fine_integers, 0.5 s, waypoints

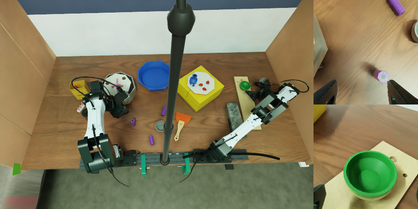R 404 -572 55, 69 58 -43, 64 -77 -1, 91. L 240 206 160, 29 -48 -83, -81 -59 6, 52. Camera -189 46 992, 47 -1 -88, -4 -100 0
40435,-57227,5526,-22414,-8036,-14134,9132,23996,20563,15987,24528,-12216,7016,5166

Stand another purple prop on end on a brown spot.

40437,-57222,5515,-22418,-8048,-14138,9240,24626,4284,10251,29454,-8059,-265,5258
